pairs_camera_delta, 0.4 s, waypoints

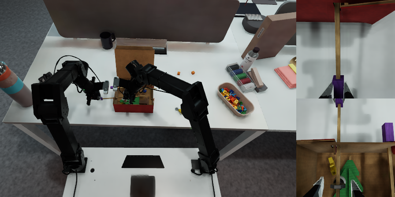R -126 -14 931, -58 44 69, 0 -84 54, 32. L -264 -3 952, 33 51 80, -1 84 -53, 11. Camera 871, 3 -54 -84

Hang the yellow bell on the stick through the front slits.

R: position x=+136 y=-11 z=-33 rotation rx=-7.9 ry=+26.2 rz=+4.6 grip=+1 | L: position x=+0 y=+0 z=+0 grip=-11
